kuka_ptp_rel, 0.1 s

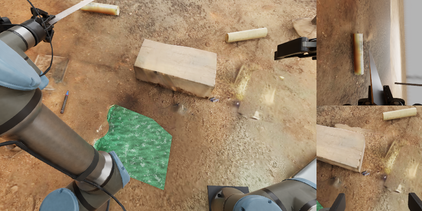R joints -72 -55 -110 -79 83 14, 378 -329 500, 48 1 -88, 3 -100 0, 88. L joints -48 -112 -115 17 47 -65, 694 468 345, 94 -7 -34, 33 -10 94, 16. Camera 82 -8 834, 42 3 -91, 3 -100 -2

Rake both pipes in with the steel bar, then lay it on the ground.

R: GRIP(87.6)
L: PTP_REL {A1 -1.95, A2 -3.20, A3 3.33, A4 0.30, A5 1.70, A6 -1.19}
L: GRIP(0.3)
